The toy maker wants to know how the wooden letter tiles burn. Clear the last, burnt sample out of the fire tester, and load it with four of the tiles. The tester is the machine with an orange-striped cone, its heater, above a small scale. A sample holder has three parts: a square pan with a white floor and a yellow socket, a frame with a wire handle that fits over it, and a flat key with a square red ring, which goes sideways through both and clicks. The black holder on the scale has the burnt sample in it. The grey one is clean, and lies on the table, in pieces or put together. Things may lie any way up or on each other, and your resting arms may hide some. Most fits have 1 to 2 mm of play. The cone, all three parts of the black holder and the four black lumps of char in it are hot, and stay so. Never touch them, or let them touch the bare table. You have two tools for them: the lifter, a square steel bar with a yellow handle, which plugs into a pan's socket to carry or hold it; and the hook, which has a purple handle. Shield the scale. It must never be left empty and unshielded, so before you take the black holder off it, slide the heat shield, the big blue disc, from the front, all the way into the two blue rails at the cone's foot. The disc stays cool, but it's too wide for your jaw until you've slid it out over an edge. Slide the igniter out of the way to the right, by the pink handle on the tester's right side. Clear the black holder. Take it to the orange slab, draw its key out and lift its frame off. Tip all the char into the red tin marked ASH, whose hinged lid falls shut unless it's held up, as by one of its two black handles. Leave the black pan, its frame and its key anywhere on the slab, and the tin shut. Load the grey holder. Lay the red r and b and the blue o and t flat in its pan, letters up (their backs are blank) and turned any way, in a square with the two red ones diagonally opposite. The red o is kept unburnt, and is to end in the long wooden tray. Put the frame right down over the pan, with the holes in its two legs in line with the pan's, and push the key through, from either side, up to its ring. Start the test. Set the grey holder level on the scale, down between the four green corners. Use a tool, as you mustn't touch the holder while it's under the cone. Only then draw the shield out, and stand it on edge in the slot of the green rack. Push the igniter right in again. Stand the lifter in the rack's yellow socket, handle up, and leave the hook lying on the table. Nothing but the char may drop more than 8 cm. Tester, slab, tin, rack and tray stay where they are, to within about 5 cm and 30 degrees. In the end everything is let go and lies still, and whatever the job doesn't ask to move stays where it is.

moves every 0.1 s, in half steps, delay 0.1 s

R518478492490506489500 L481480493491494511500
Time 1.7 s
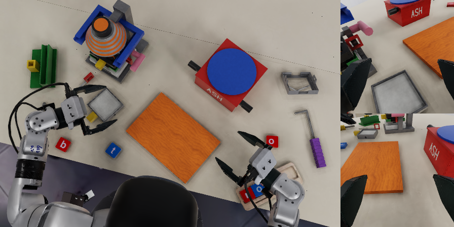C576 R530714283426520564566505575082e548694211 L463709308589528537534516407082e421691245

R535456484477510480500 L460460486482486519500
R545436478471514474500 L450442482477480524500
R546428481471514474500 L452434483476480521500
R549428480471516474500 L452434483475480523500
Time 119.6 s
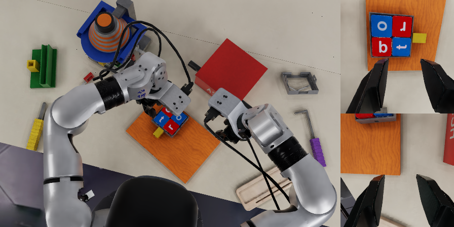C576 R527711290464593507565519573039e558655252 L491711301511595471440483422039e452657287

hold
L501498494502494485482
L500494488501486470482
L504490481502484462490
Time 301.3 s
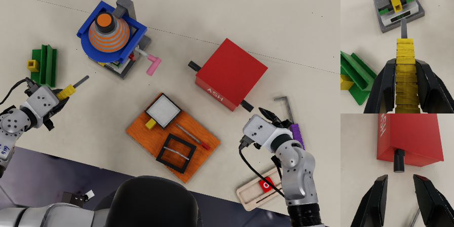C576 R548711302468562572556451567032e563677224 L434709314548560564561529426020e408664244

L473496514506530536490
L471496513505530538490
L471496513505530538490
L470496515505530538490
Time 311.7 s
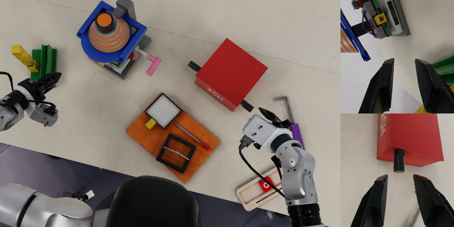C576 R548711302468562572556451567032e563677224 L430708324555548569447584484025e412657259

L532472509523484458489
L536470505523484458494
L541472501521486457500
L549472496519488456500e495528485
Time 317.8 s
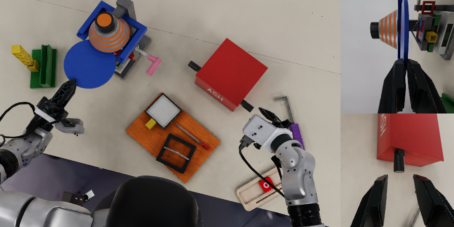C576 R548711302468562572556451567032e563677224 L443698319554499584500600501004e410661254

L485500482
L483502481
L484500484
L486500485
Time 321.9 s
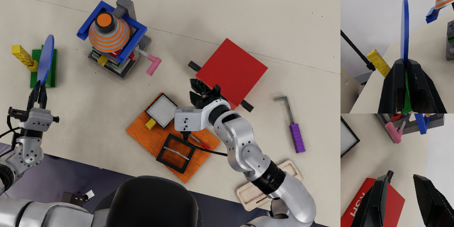C576 R508695315452552570498419559032e557677248 L422698319510492599585553496004e409667249

R441530521516480481500 L493492512498494468496
R443534522517480480500 L493494512498494468496
R440536523518478481500 L493494512497494466496
R441532521517478482500 L495492513498496468496
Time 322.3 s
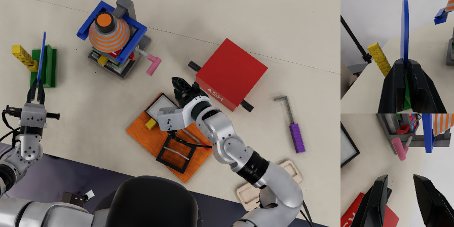C576 R497700318448551569483415551032e552679253 L420698321504494600593538499004e409667248

R453530525514484485500 L494492515498496468496
R460526528509490489500 L495492513498496471496
R467522529507492492500 L495492513498496471496
R474516524506494494500 L497492510500498477496
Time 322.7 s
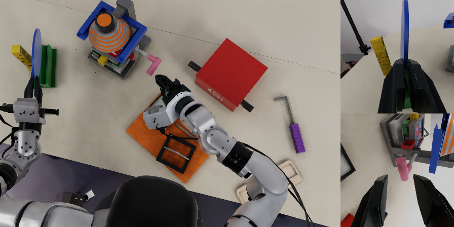C576 R489706322446551567473414544032e546681258 L417698323499498600598522501004e409667249

R484506516505496496500 L493494512498496471496
R489498507 L491494516499494467496
R492494502 L493496512498494471496
R490490501 L499502509500498484496
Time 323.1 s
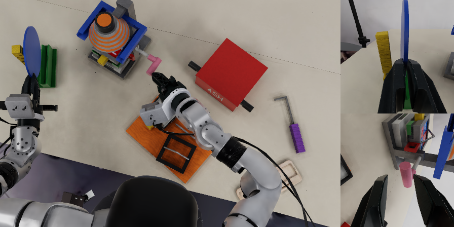C576 R487709324446552566470415543032e543682260 L415698324494501600600506506004e409667249

R492490502 L506504506502502492496
R490490501 L504508505
R492492502 L502510504
R495496501 L502508504
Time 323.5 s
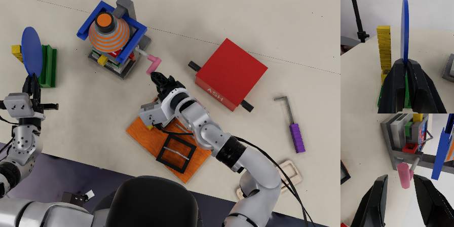C576 R487708324446551567470414542032e543681260 L415700325493502600600500507004e410669249

L505502503
L507496504
L507494504
L507494504
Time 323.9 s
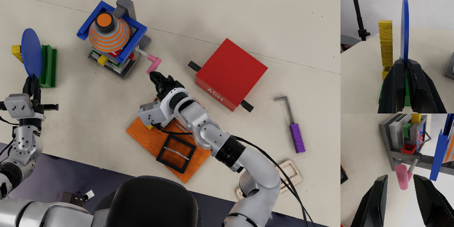C576 R486708325445551567470414541032e543681261 L414702325493502600600500507004e410671249

L508494502
L505494503
L503496502
L503496502
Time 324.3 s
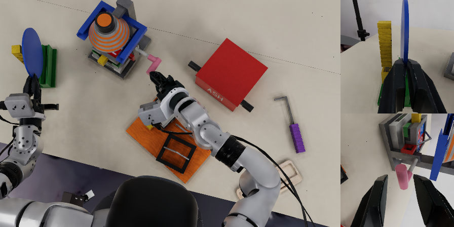C576 R486708325446551567470414541032e543681261 L414701325493502600600499507004e410671249

L502496501
hold
hold
hold
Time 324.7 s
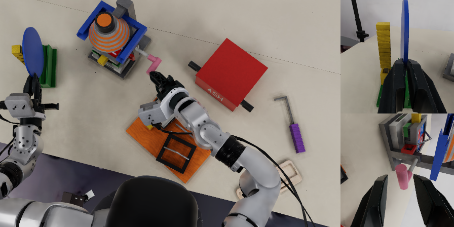C576 R486708325446551567470414541032e543681261 L415701325494501600600500506004e410671249

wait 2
L501504498
L502508497501500503496
L502506497
L501506498
L501512498
L500520500
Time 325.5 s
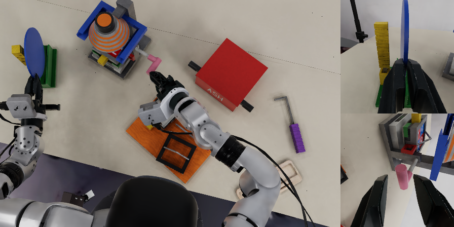C576 R486708325446551567470414541032e543681261 L415701325494500600600500506004e410672249

L501524498
L499524497
L501522498
L500522500
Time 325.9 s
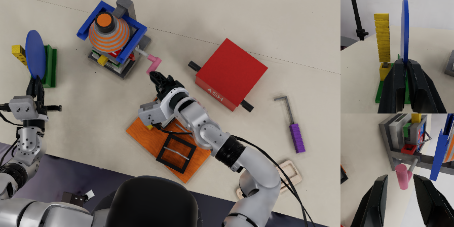C576 R486708325445551567470414541032e543681261 L415705325494500600600500506004e411675249

L500518500
L501518498
L501520498
L501520498
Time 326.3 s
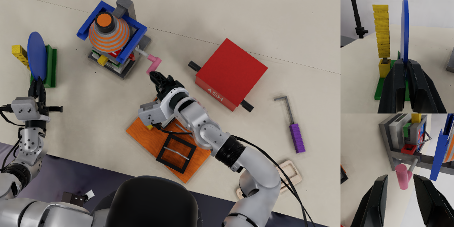C576 R486708325445551567470414541032e543681261 L415708325494500600600500506004e413678249

L501512498
L499506497
L501504498
L501504498
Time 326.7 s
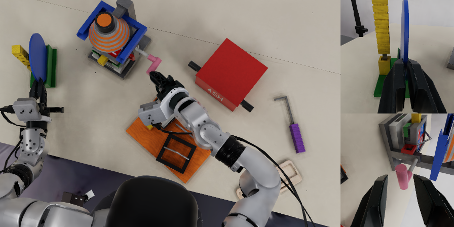C576 R486708325445551567470414541032e543681261 L415709325494500600600501506004e413679249

L501504498
L501504498
L501504498
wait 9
L500500500501500498519
L500500500500500500519
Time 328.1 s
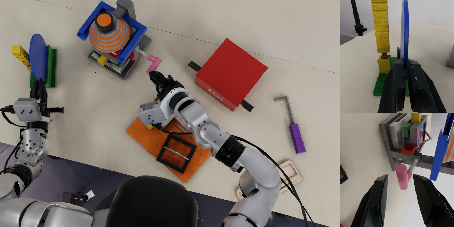C576 R486708325445551567470414541032e543681261 L415710325494500600600501506006e413679249

L498500499500500500513
hold
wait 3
R498502508502502501500 L501500487
R497502517503504499500 L502500473
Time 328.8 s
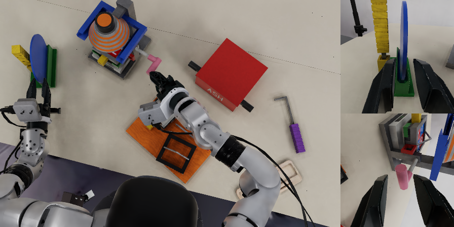C576 R486708325445551567470414541032e542681261 L415710325494500600600501506022e413679248

R497508521 L503496463
R494510522 L508494458
R493514519 L510488452
R492514518 L512482449
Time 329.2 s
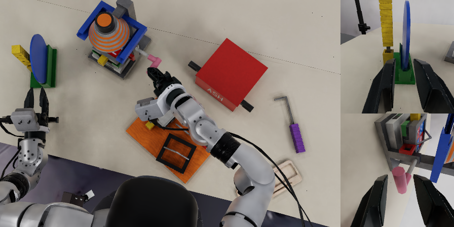C576 R484709328446550568470413540032e540682262 L414709318493501600600501507022e411677245

R497512512 L514478445
R500506507 L514480445
L511486465
L511492486
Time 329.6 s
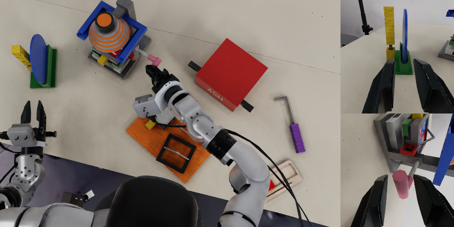C576 R483710330447550568470414540032e538682264 L415706309493501600600502507022e409672241

R500500500500500500475 L508498495
R498500499500500500475 L505502496
R498500499500500500487 L504502498
R498500499502500501489 L502504497
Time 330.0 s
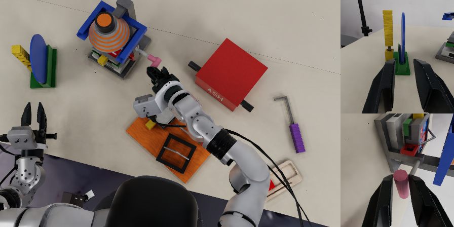C576 R484710330447551568470414541019e538682264 L415705308494500600600501506022e409672240

R498500499502500501489 L502504497
R498500499502500501489 L502502497
R487500506
R476500514
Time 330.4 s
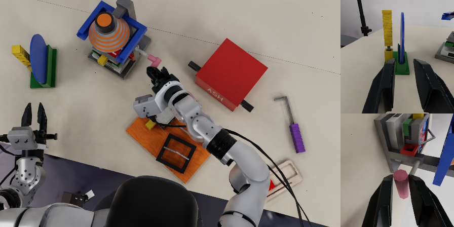C576 R483710330447550568470413540019e537682264 L416705308494500600600501506022e409672240

R476500521
R479500520
R485500517
R489500514
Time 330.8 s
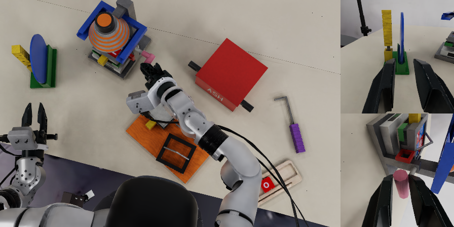C576 R479710333447550569470413540019e533681266 L416705308494500600600501506022e409672240

R492500514
R492500514
R494500510
R496500511
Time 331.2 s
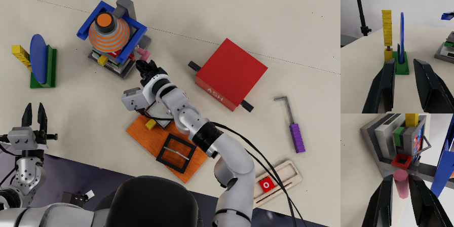C576 R476710334447550569470413539019e530681267 L416705308494500600600501506022e409672240

R494500510
R497500510
R501500505
R504500505498502499514
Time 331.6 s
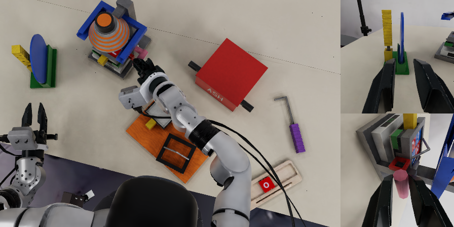C576 R475710335447550569469413539019e528680268 L416705308494500600600501506022e409672240

R502500504498502499511
R503500502498502499508
R504502500
hold
